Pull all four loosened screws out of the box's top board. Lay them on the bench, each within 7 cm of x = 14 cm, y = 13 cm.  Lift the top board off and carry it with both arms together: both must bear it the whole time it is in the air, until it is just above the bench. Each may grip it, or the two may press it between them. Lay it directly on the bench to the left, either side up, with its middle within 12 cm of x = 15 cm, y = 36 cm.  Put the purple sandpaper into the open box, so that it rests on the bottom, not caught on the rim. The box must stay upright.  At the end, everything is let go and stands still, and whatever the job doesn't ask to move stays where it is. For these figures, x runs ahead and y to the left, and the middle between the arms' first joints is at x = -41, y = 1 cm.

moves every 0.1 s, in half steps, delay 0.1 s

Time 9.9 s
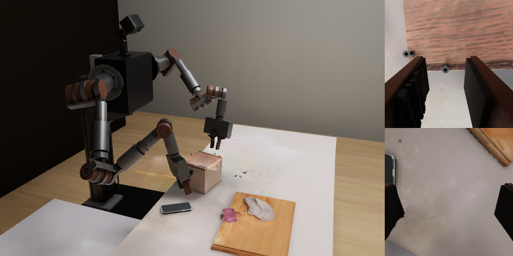C520 R491689581527596493532484407072e412665570 L528686683484596478420500560026e524640771

L504504505
hold
hold
hold
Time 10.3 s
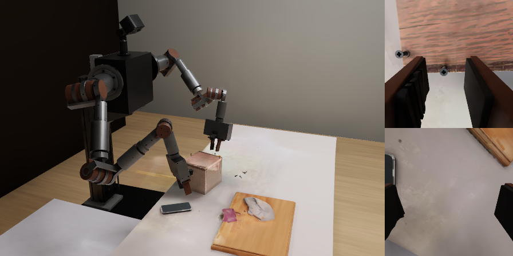C520 R491689581527596493532484407072e412665570 L528688684484596479420500560026e526639772

hold
L502514499
L504528499
L503530501
L501526502
L500514500501500502474e507496506
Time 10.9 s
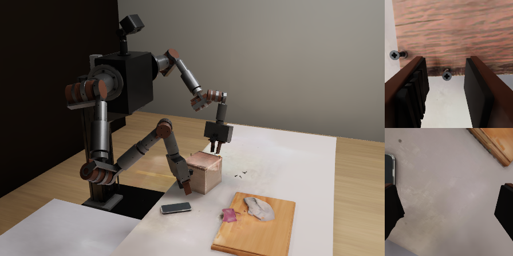C520 R491689581527596493532484407072e412665570 L529692683484596479420500560026e525640772

L500504500501500502474e510492505
L503500501500500500494
L500500500499500498494
L500500500500500500494
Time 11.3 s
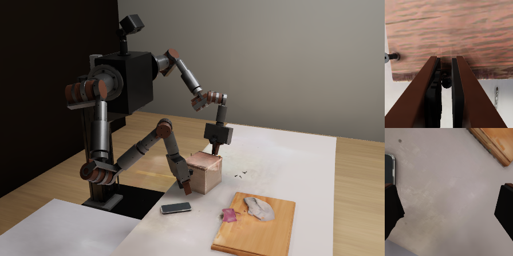C520 R491689581527596493532484407072e412665570 L529693683484596479420500560007e526640773

L500494500
L499486498
L499472496
L499460498
